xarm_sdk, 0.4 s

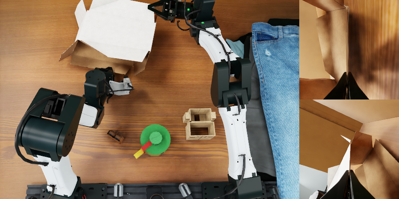R 606 6 149, 13 99 -2, 38 -7 -92, 2. L 431 156 25, 86 -15 -48, -47 10 -88, 3. Camera 29 35 866, 32 -3 -95, -1 -100 2
right.set_servo_cartesian([606.5, 6.2, 149.2, -91.2, -22.4, -7.1])
right.set_gripper_position(22)
left.set_servo_cartesian([430.8, 156.2, 25.4, -118.9, 1.0, -100.5])
left.set_gripper_position(25)

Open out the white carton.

right.set_servo_cartesian([614.4, 37.9, 174.3, -90.5, -23.5, -9.5])
right.set_gripper_position(0)
left.set_servo_cartesian([432.0, 142.2, 39.2, -116.5, 0.2, -101.8])
left.set_gripper_position(0)
